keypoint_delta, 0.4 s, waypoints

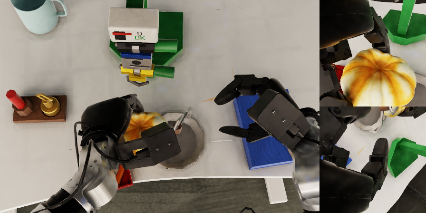R 107 634 219, -84 54 -8, -10 0 100, 38, tips 2 58 132, 0 107 127, -44 44 62. L -41 726 213, 30 95 -2, -6 0 -100, 80, tips 9 -30 132, 9 -124 135, -33 -36 59. Camera 777, 0 94 35, 100 0 0

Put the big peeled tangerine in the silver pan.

R500500500501501494500501506t500500500i500500500m500500500 L544516496507500545505498459i500499500
